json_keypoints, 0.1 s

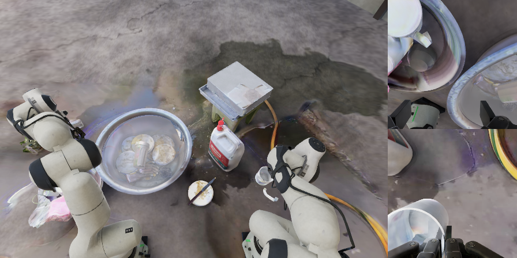R 286 -408 211, 4 15 -99, -14 -98 -15, 5. L 458 600 242, -44 -39 -81, 74 -67 -8, 88. Camera -110 9 1282, 55 -2 -84, -4 -100 0
{"right": {"points": [281.9, -425.6, 329.2, 288.1, -395.2, 212.5, 284.6, -420.1, 208.6]}, "left": {"points": [511.1, 646.9, 338.5, 497.9, 563.8, 237.4, 418.6, 636.1, 245.6]}}

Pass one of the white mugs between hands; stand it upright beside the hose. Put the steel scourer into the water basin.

{"right": {"points": [277.7, -462.8, 314.5, 280.5, -437.0, 196.9, 278.0, -457.0, 194.2]}, "left": {"points": [520.9, 670.0, 327.1, 501.6, 594.4, 221.2, 427.4, 671.5, 234.5]}}
